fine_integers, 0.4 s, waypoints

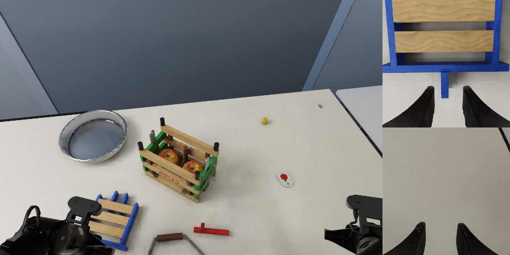R 145 -409 139, 39 -46 -79, -41 -86 30, 28. L 209 238 68, 21 -8 -97, -34 -94 1, 28. Camera 0 7 746, 65 -7 -76, -10 -99 0
14493,-40930,13935,26008,-4589,6865,2817,20857,23848,6827,30311,-5270,3516,2829

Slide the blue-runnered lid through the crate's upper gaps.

14473,-40924,13932,26011,-4605,6861,2790,19764,24694,5515,30431,-5083,3418,2737
